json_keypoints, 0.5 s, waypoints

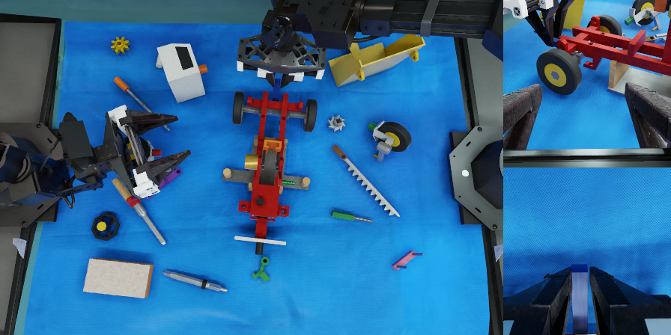R 186 -36 40, 1 0 -100, -10 -99 0, 12. L 48 142 101, 39 -92 -1, -92 -39 3, 62. Camera -136 20 657, 23 -1 -97, 1 -100 1
{"right": {"points": [185.0, -35.4, 160.3, 187.4, -20.0, 40.3, 184.2, -51.4, 40.4]}, "left": {"points": [2.2, 252.6, 102.4, 10.5, 126.0, 101.9, 86.4, 157.7, 99.8]}}

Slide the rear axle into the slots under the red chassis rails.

{"right": {"points": [177.0, -34.7, 159.5, 177.9, -24.9, 39.5, 175.9, -44.8, 39.5]}, "left": {"points": [2.0, 252.4, 102.5, 9.8, 125.6, 102.0, 86.7, 157.8, 99.9]}}
